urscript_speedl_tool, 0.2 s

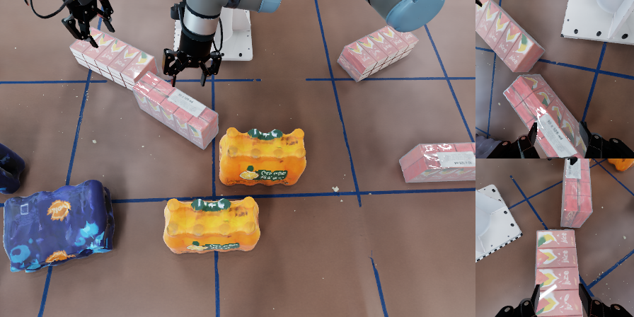R -357 668 690, 24 96 -14, -51 0 -86, 69. L -102 662 529, -23 96 -17, 93 27 26, 78. Camera 791, 4 90 42, 100 -5 0

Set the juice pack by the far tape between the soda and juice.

speedl(in_tool([-0.270, -0.008, -0.048, 0.02, 0.18, -0.04]), a=5) # right
rq_move(52) # right
speedl(in_tool([-0.033, -0.091, -0.042, -0.61, 0.01, -1.45]), a=5) # left
rq_move(0) # left
